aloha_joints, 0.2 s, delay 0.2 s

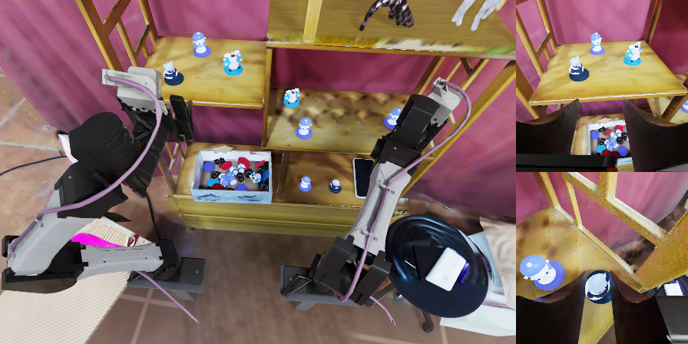R joints -25 70 74 -22 18 5, 326 -438 343, 69 -67 -28, -70 -72 0, 29. L joints -60 49 87 -30 -55 7, 209 147 505, 99 -8 8, -8 -100 -1, 58. Camera -196 -47 900, 54 3 -84, 8 -100 1
[-1.050, 0.858, 1.512, -0.516, -0.960, 0.122, 0.67, -0.437, 1.223, 1.300, -0.380, 0.320, 0.095, 0.33]

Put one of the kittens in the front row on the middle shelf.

[-1.050, 0.858, 1.512, -0.516, -0.960, 0.122, 0.67, -0.440, 1.210, 1.254, -0.361, 0.311, 0.094, 0.16]
